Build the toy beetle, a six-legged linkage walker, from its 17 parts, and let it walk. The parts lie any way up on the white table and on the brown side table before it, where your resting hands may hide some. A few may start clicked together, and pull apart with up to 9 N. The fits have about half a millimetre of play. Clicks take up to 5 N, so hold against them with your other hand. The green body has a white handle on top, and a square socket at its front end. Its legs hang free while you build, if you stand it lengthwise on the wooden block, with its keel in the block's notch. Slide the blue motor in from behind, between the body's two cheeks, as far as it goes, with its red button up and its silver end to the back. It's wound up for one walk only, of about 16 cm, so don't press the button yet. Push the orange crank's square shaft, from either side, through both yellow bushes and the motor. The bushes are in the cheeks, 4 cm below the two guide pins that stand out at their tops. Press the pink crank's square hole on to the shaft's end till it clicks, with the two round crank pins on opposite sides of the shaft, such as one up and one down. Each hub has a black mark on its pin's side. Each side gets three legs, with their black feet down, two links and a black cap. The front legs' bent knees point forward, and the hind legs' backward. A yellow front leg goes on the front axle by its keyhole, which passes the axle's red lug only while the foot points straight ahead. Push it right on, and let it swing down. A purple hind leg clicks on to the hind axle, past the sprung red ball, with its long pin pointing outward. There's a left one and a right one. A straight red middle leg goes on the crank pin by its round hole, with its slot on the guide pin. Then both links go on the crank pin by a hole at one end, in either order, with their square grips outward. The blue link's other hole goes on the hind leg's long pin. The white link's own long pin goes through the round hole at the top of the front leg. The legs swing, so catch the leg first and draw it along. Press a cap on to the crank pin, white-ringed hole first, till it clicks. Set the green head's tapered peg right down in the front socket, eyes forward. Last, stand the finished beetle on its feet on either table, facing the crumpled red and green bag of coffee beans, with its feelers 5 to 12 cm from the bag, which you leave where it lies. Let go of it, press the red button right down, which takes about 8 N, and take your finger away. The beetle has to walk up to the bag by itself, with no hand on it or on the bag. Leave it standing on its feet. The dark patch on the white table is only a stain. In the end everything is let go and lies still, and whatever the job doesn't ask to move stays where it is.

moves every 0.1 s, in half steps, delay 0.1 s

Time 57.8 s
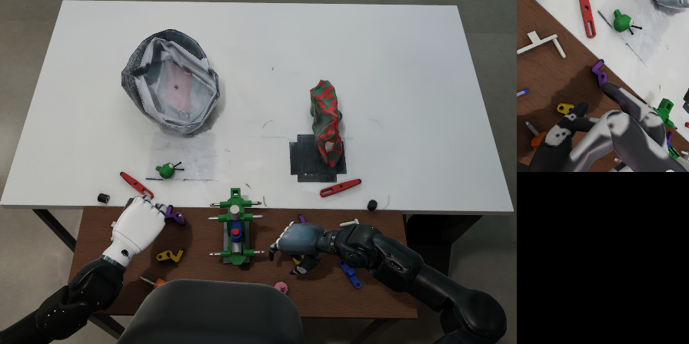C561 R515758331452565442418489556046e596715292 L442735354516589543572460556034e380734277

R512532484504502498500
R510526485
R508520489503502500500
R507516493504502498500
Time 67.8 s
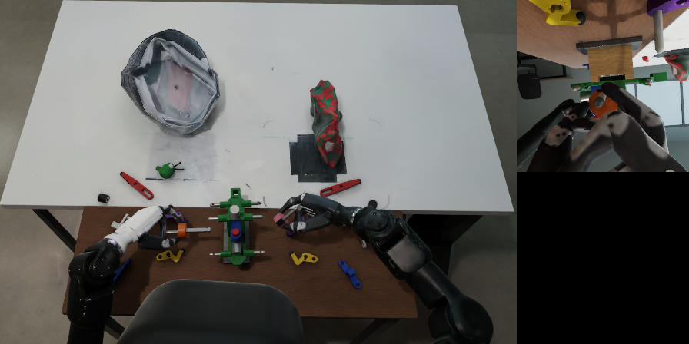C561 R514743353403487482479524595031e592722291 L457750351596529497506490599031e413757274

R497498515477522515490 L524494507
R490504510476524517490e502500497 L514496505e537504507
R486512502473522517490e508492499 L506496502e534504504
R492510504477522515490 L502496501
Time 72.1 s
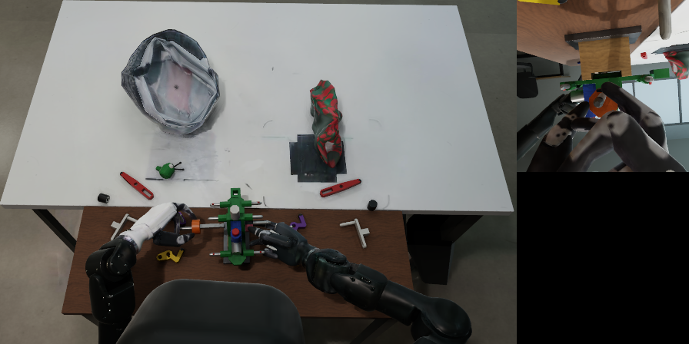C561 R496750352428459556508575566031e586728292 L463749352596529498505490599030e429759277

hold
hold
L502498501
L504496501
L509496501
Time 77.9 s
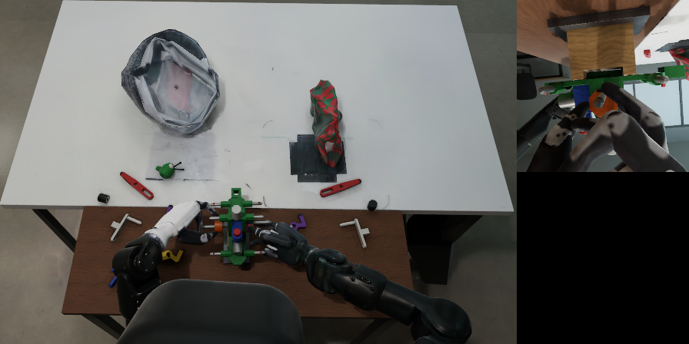C561 R496751352428459556509575566031e586728292 L476749353595530498505490599030e444759278

L503500500
R498498499500504500490 L508502499
R497498498501502496490 L511502498
R493498495501496496490 L515502496
R492496497501494498490 L518502496
R492496497502490501490 L519500494
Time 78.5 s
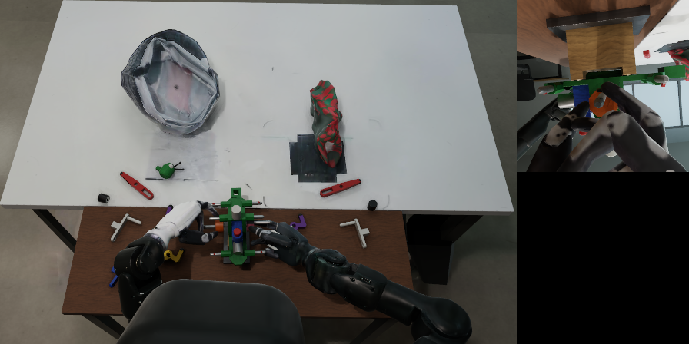C561 R496751353428461557511575565031e586728292 L476749353595531499504490599030e445759278

R489496495501494506490 L522500494
R489496495500498507490 L525502493
R486496492500502507490 L525502493
R484496491499504504490 L521502491498504496490
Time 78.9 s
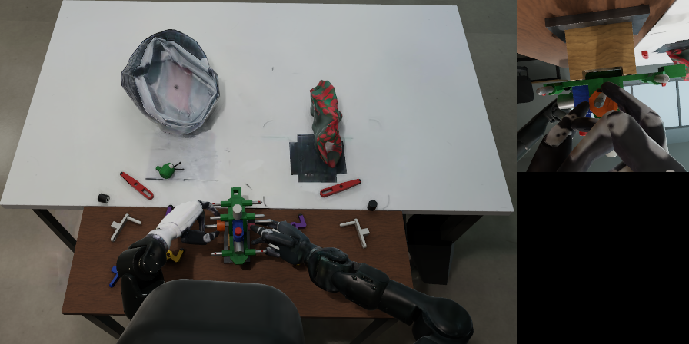C561 R497751353428459556509575566031e587728292 L477749353595531501503489599030e446759277

R481496489500502500490 L519502491498506496490
R479496488500500497490 L519500491498506496490
R481496489500496500490 L520500492498506496490
R481496489500490503490 L519500491500506497490
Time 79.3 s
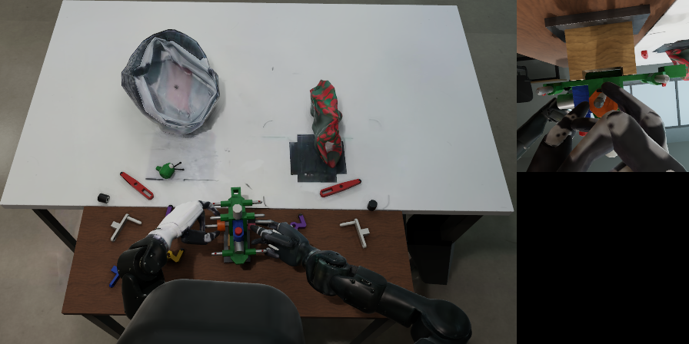C561 R497751353430460559513575565031e586729291 L477749353595531501503489599030e446759277

R481496489500490503490 L520500492500506497490
R481496489500492500490 L520500492498506496490
R481496489500494500490 L519500491498506496490
R481496489500494500490 L519500491500506497490
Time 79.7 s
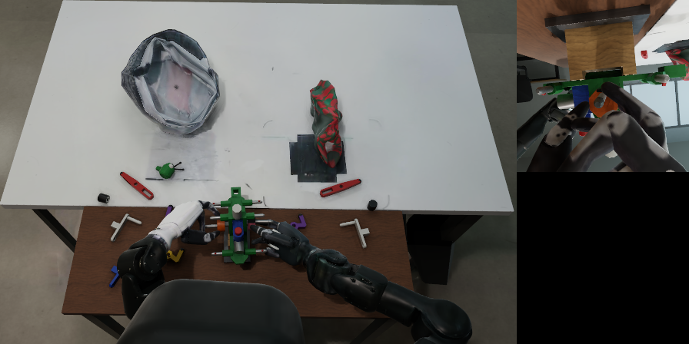C561 R497751353429460558511575566031e586728291 L477749354595531501502489599030e446759277

R482496487499494502490 L520500492500506497490
R482496487 L521500491500506497490
R482496487 L520500490500506497490
R482496487 L520500490500506497490
R482496487501498498490 L520500490498506496490
R482496487503502495490 L521500491497506498490
R482496487504500505490 L520500492500506497490
R482496487501496516490 L519500491500506497490
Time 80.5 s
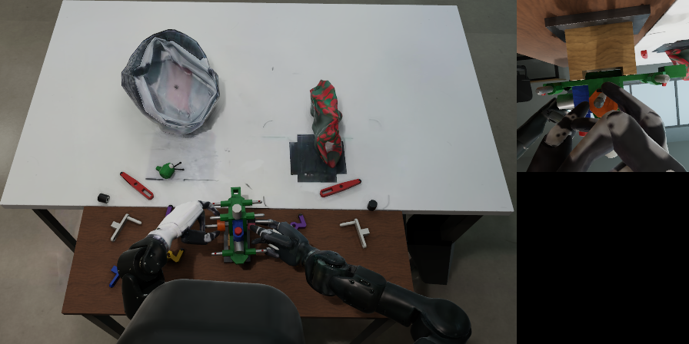C561 R497751353430460559514573566031e586729291 L477749354595531501502489599030e446759277

R482498487502488514490 L519500491500506497490
R482498487503480510490 L519500491498506499490
R484496488503480500490 L517500493
R485496490504484488490 L516500492
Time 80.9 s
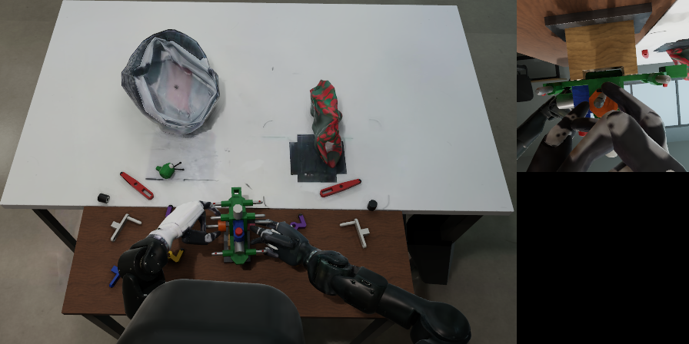C561 R496751353429455554505573568031e586730290 L478749353595531500503489599030e446759277

R487496491505494486490 L512502494
R489496492504502488490 L509502494
R490498490503502500490 L506502495
R489498492500500510490 L506500495
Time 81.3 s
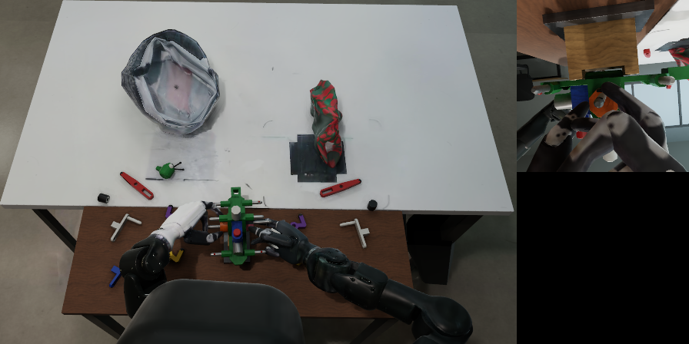C561 R496750353425459552510571570031e586727292 L479749353595530499504490599030e447759277

R489498492499498509490 L506500495
R490500493 L506502495
R490498493 L506502495
R490498493 L505502496
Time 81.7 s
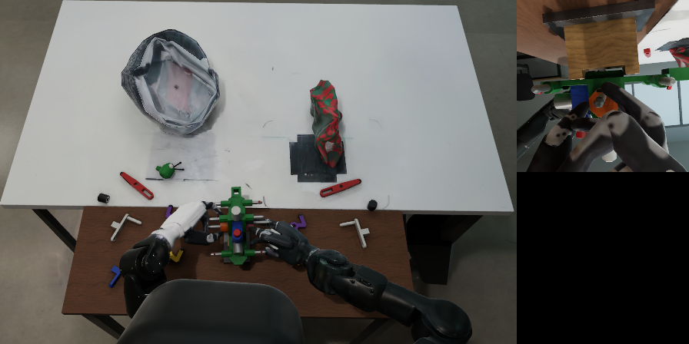C561 R496750352427456552508571570031e586728291 L479749353595530499504490599030e447759277

R490500493 L505502496
R490500493 L505502496
R490498493 L506502495
R490498493 L506502495
R495500497 L502500497
R500500500500500500490 L498500499500500500490
R498500499500500500514 L498500499500500500520
R498500499500500500514 L501500498500500500520
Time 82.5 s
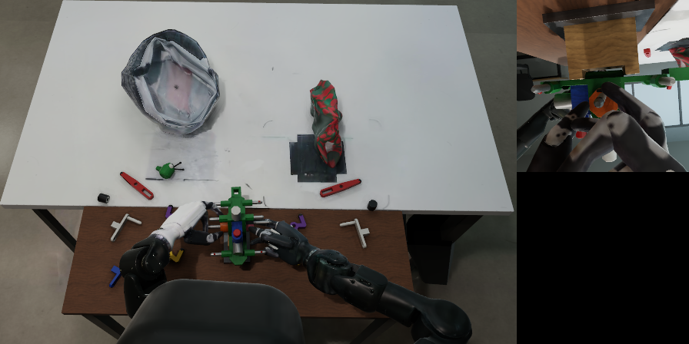C561 R496750352427456552508571570031e586729291 L479749353595530499504490599030e447759277

R498500499500500500510 L501502498500500500512
L492504501499498502505
L490504503
L492502504
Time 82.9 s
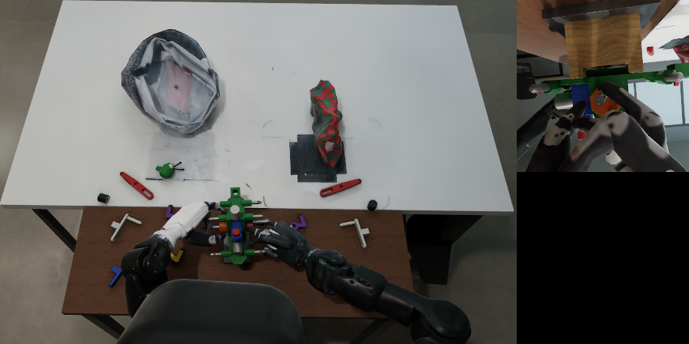C561 R495750352427456552507571570034e586729291 L480748352596529498505490599040e447759277

L494502501
L496502502
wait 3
R521510488 L483494500
R541522473 L466490500
R553520471507498493500 L454484502
R561518477513496485500 L453484503
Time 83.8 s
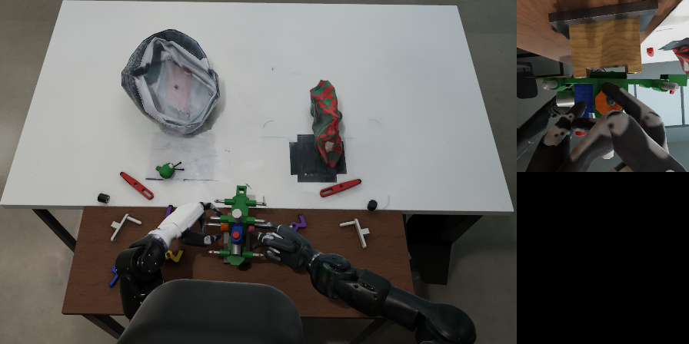C561 R498751349426455549505569572035e589728289 L477748352596529497506491599040e444759278

R560498489522492479500 L472488505
R558486495527490475500 L485496504
R550476496529490477500
R545472495529488477500 L503498500
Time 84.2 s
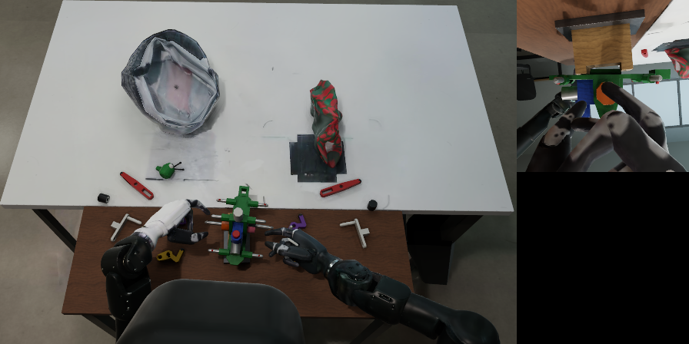C561 R506750344417458536507556582035e597723285 L470747353595531499504490599041e438758279

R540470492528486478500 L504498498
R537470492528486478500 L503498500
R531470491528484478500
R527468490528484478500
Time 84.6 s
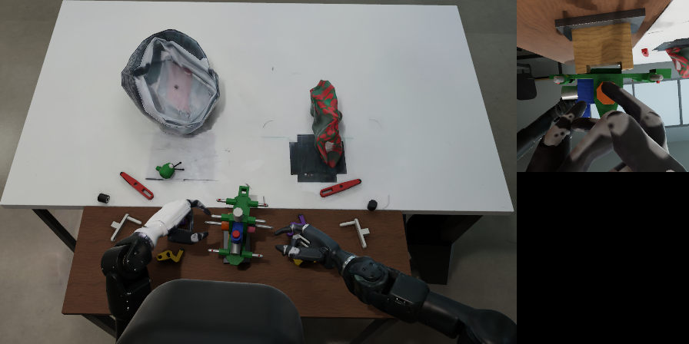C561 R511744341408465517503538593035e603715284 L471746353595530499505490599041e438758279

R524466490528484478500
R523468489528482478500
R521470488528482478500
R520470490528482478500
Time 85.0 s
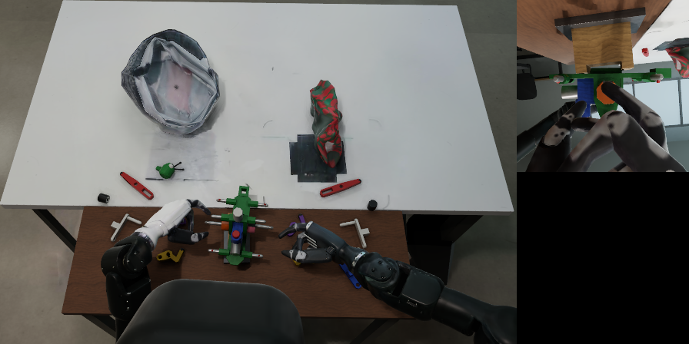C561 R514739336403476497493519598035e606707284 L471746353595530499505490599041e438758279

R517472490528482478500
R516474492528482478500
R516476492528482478500
R515476493528484478500
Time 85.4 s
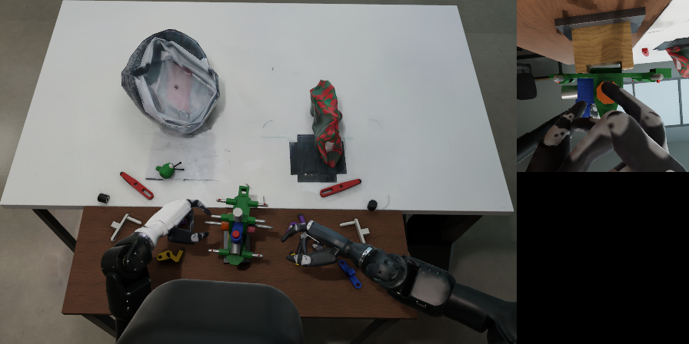C561 R515734332402493479479502598035e609700284 L471746353595530499505490599041e438758279

R515480496526484477500
R513482495526484477500
R514484500527486475496
R514486500526484474500
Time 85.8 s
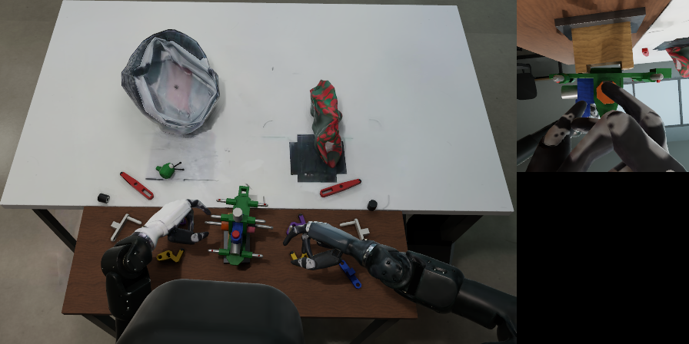C561 R517732329406513467466489593035e610694284 L471746353595530499505490599041e438758279

R515488506526486474500
R515488510529488474500
R514490515527488473500
R514492518526488474500
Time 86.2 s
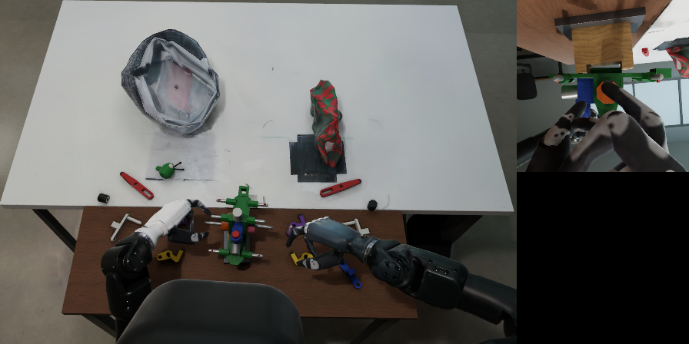C561 R519731329415537461452481586035e610688285 L471746353595530499505490599041e438758279

R514494525529490474500
R515498528527492473500
R513500534527494473500
R511500540527494473500
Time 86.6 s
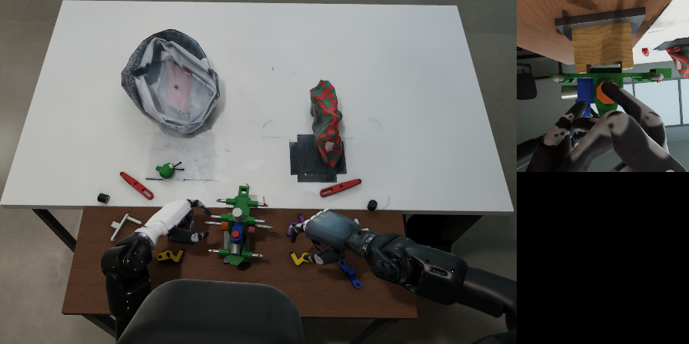C561 R523732333428559465442476578035e609683287 L471746353595530499505490599041e438758279

R509504543525494471500
R507508549525496471500
R502516556525496471500
R500522559525496471500
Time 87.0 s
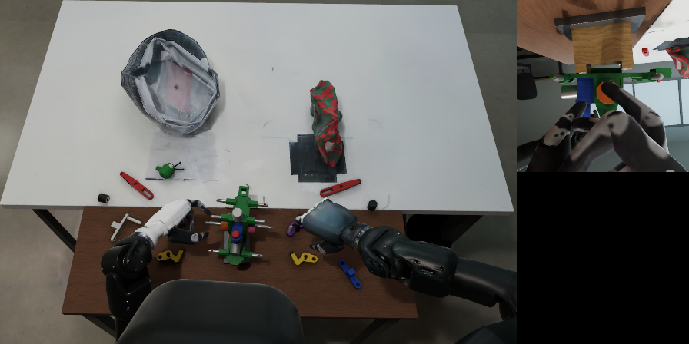C561 R526734340444579474434476571035e605680292 L471746353595530499505490599041e438758279

R497532559524496470500
R494540560522496469500
R488550555519496470500
R482556549517494470500
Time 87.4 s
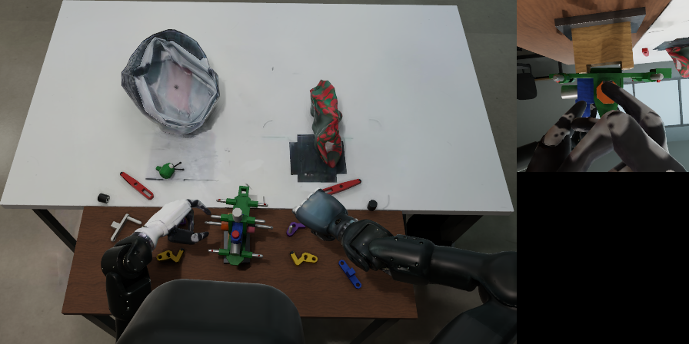C561 R528742351464593488428481566035e598681300 L471746353595530499505490599041e438758279

R480540532511494481500e465538529
R480544525507492483500e468546524
R488560521507492480500
R490564515504494481500
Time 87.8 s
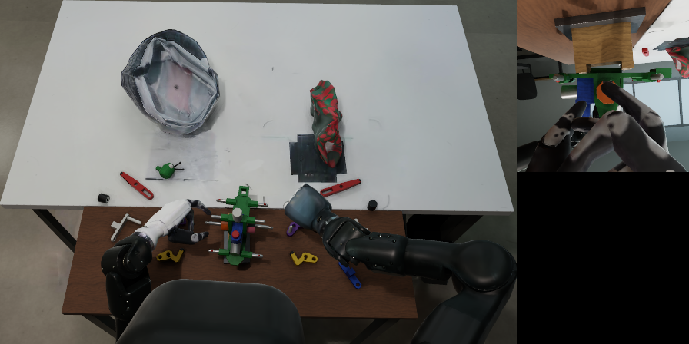C561 R525749359480598496422486561035e591687306 L471746353595530499505490599041e438758279

R487536508503496490500
R489526509503496492500e489546502
R493526513505496489500e492552497
R500544503500498490500
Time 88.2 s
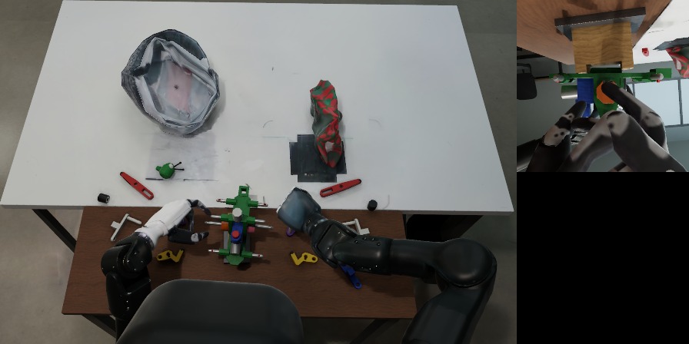C561 R523755361489599500418491557035e587692308 L471746353595530499505490599041e438758279

R500544497497496490500
R498526503500496493500
R495518507502498494500e496540492
R497516508502498494500e498548489
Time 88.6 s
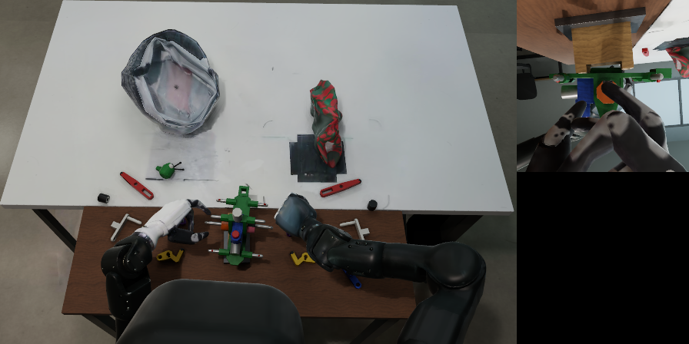C561 R523761361495600500416496555035e585698308 L471746353595530499505490599041e438758279

R502532497498500496500
R505536493497500493500
R502518501
R499506504e499518494
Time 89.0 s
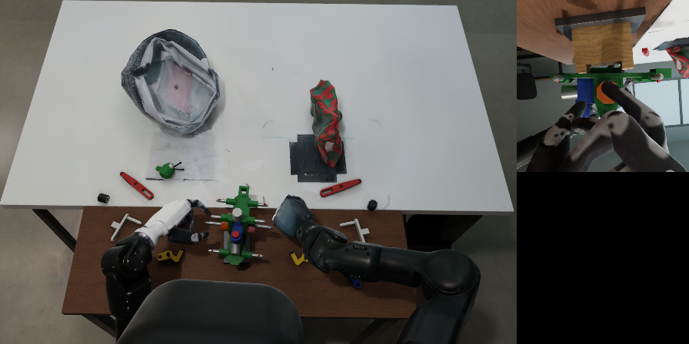C561 R522764361499600501415498553035e584703307 L471746353595530499505490599041e438758279

R503502507e502516494
R504508501
R506510499
R503506502
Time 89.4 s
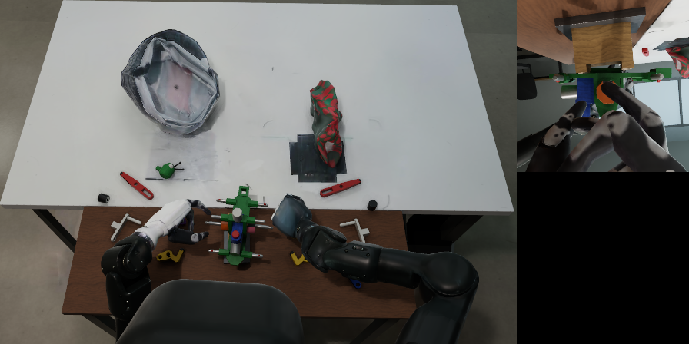C561 R522764362499600501416498553035e584705307 L471746353595530499505490599041e438758279

R502502504
hold
hold
hold
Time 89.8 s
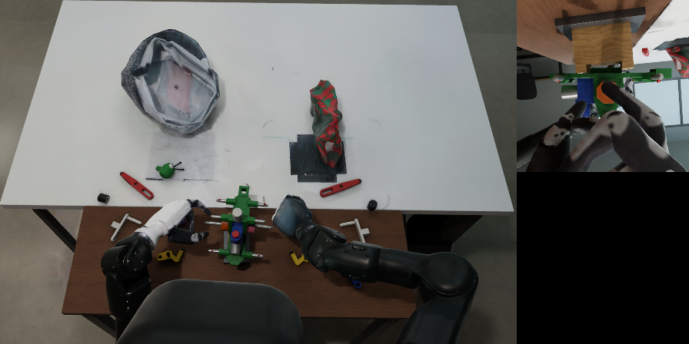C561 R523765362500600501416499554035e585705306 L471746353595530499505490599041e438758279

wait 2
R527484497497498515500
R552470496495498528500
R590464498496510526500
R602468495498516523500e581494428
R579478493500512514500e560502440
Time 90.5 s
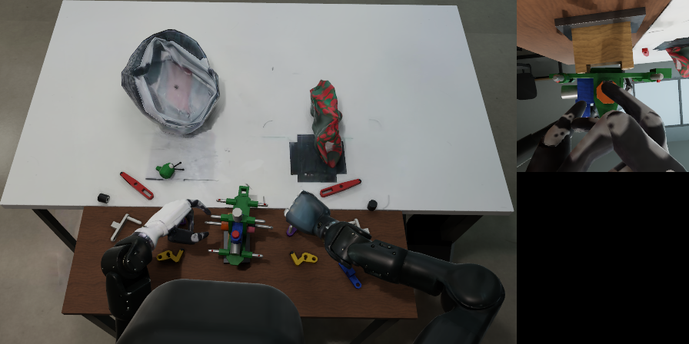C561 R529758362481598499417485553035e594703300 L471746353595530499505490599041e438758279

R578486487499518512500
R570482484498522513500
R559480490500520510500
R555482492501522506500
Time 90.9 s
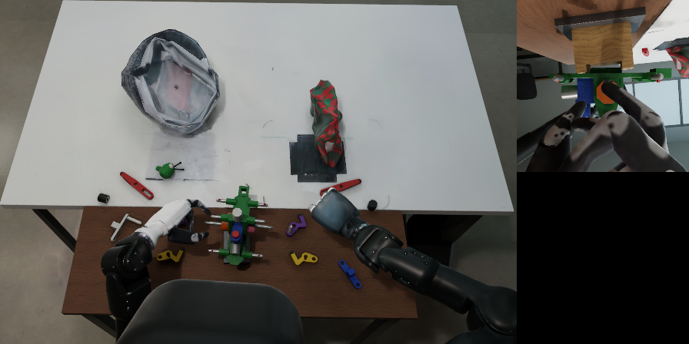C561 R541754360471596502425477562035e603703290 L471746353595530499505490599041e438758279

R545482493502522504500
R539482491500520503500e517512470
R529488494499514502500e510520475
R523500489497512500500
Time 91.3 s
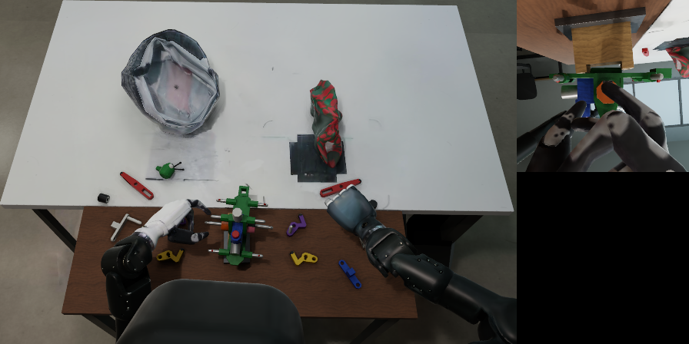C561 R548748360469595508435472571035e607703285 L471746353595530499505490599041e438758279

R519506487496512499500
R517496493497512500500
R517490497500510500500e502520487
R516488499500510500500e500526486
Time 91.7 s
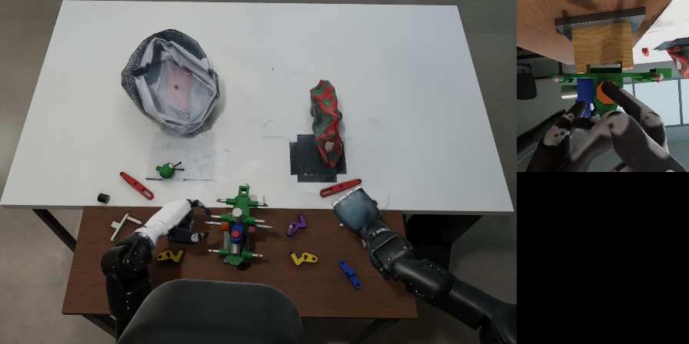C561 R552748359470595509441474576035e607705283 L471746353595530499505490599041e438758279

R511504491496510502500
R504510488496506502500
R503502495
Re498514496
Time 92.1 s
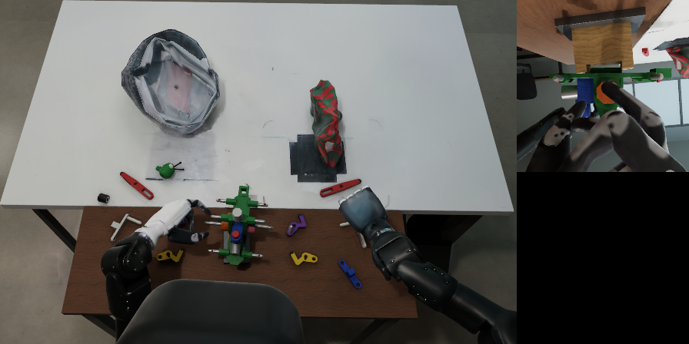C561 R554747359470595510445474579035e608708281 L471746353595530499505490599041e438758279

Re498512496
R498504496
R496506495
R498502496
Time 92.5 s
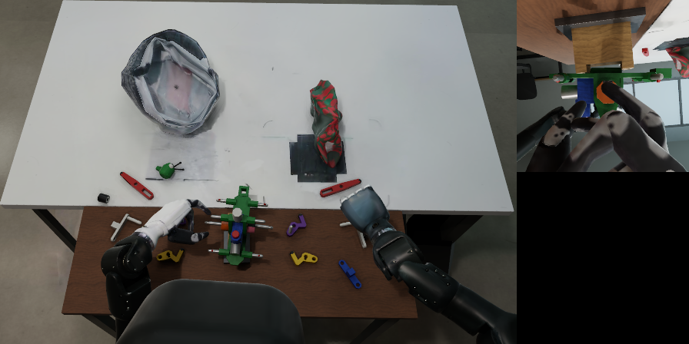C561 R555747359470595511446473580035e608709281 L471746353595530499505490599041e438758279

hold
hold
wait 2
R475514504499492494500
R449528510498482489500
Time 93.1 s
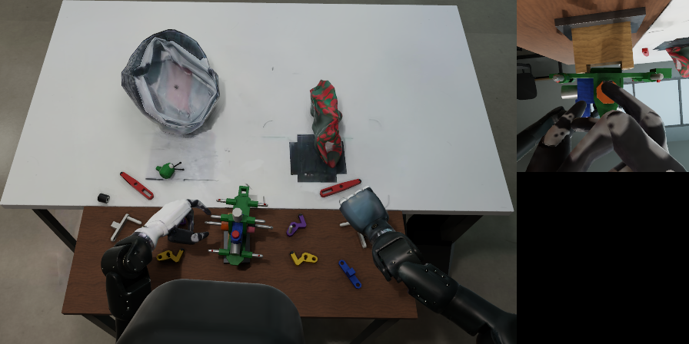C561 R554747358471595510445474579035e607710281 L471746353595530499505490599041e438758279

R436528511497480490500
R432520515500480490500e456540535
R430526516499478487500e450544536
R431534507499482492500
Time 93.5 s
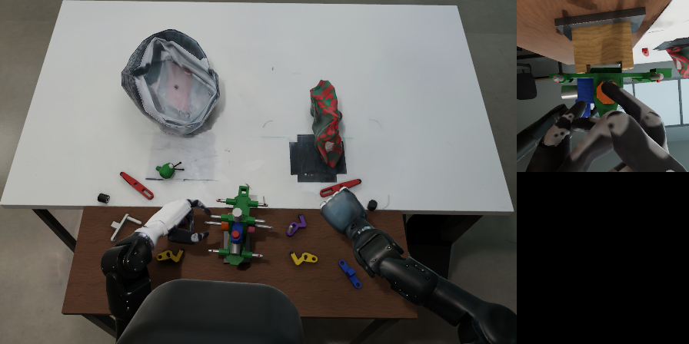C561 R545753360479598506433481572035e601714287 L471746353595530499505490599041e438758279

R432536503498482489500
R439528506499484487500
R443520508498486489500
R460508508500490493500
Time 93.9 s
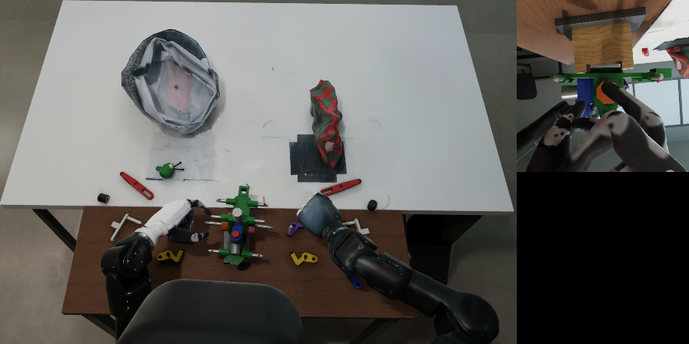C561 R534760360488599502424489564035e594718292 L471746353595530499505490599041e438758279

R467506508502492494500
R473508507501492491500
R473510503499492492500
R475506504500494493500
